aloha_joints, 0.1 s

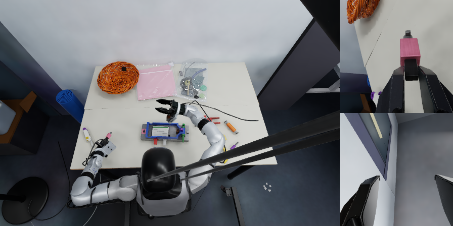R joints -98 -54 93 22 -52 10 -52, 356 13 314, 15 95 26, -96 7 27, 52. L joints 28 89 0 -5 -23 -12 13, 277 330 86, 89 -7 -45, -42 -50 -75, 12. Camera -104 -33 1046, 49 -1 -87, -5 -100 -2
[0.487, 1.547, 0.001, -0.090, -0.401, -0.210, 0.229, 0.14, -1.714, -0.951, 1.629, 0.386, -0.902, 0.172, -0.913, 0.64]

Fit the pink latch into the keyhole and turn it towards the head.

[0.461, 1.611, 0.015, -0.109, -0.279, -0.211, 0.186, 0.00, -1.667, -0.937, 1.527, 0.367, -0.762, 0.226, -0.937, 0.67]
